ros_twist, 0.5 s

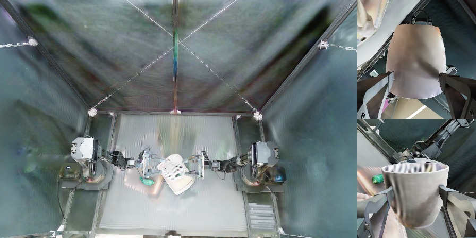R 13 -59 156, -2 100 -4, 69 4 72, 68. L 19 58 149, 1 -100 -5, 70 -3 72, 68. Camera -231 -12 1238, 45 -1 -89, 2 -100 2

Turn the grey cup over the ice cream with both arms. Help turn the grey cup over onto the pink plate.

right_twist: {linear: {x: 0.000, y: 0.000, z: 0.000}, angular: {x: 0.00, y: -2.04, z: 0.02}}
right_gripper: {position: 0.068}
left_twist: {linear: {x: 0.001, y: 0.000, z: 0.001}, angular: {x: 0.03, y: -2.03, z: 0.00}}
left_gripper: {position: 0.068}
